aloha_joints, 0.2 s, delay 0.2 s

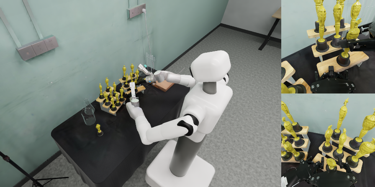R joints 39 28 -44 -91 63 40 -33, 621 -109 163, 82 21 -53, 24 -97 0, 45. L joints -40 12 53 -60 -38 13 -4, 627 -50 70, 71 -60 -37, -64 -77 0, 0. Camera -118 752 1115, 45 -57 -69, -78 -62 0
[-0.707, 0.215, 0.931, -1.055, -0.667, 0.229, -0.078, 0.00, 0.679, 0.480, -0.767, -1.585, 1.097, 0.706, -0.582, 0.64]

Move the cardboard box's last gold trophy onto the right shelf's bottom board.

[-0.706, 0.216, 0.933, -1.055, -0.669, 0.239, -0.078, 0.00, 0.661, 0.493, -0.763, -1.613, 1.101, 0.708, -0.594, 0.68]
